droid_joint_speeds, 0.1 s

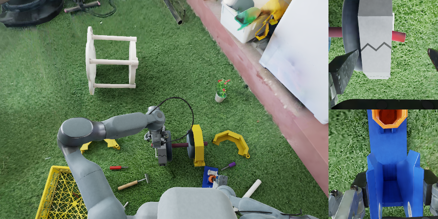R joints -65 33 -29 126 101 -11 69, 176 -203 147, 14 -2 -99, -17 -99 0, 48. L joints -31 -57 91 -96 10 -19 60, 432 124 273, -3 0 -100, -12 99 0, 85. Camera 63 58 1472, 43 2 -90, 3 -100 -1

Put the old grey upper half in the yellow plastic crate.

[0.00, 0.00, 0.00, 0.00, 0.00, 0.00, 0.00, 0.95, 0.01, -0.02, 0.00, 0.03, 0.01, -0.02, -0.01, 0.17]
